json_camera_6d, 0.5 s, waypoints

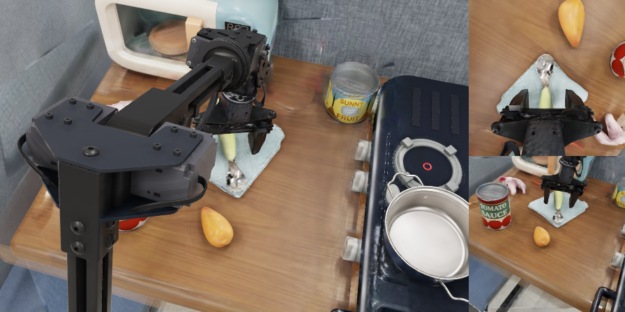R -4 -16 665, -11 61 79, -98 8 -19, 52. Camera 576, 0 -57 -82
{"arm": {"position": [-0.004, -0.016, 0.665], "rotation": [0.182, 0.789, -0.587, -0.978, 0.081, -0.194], "gripper": 0.052}}

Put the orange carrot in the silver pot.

{"arm": {"position": [-0.013, 0.011, 0.594], "rotation": [0.328, 0.767, -0.552, -0.943, 0.237, -0.232], "gripper": 0.053}}
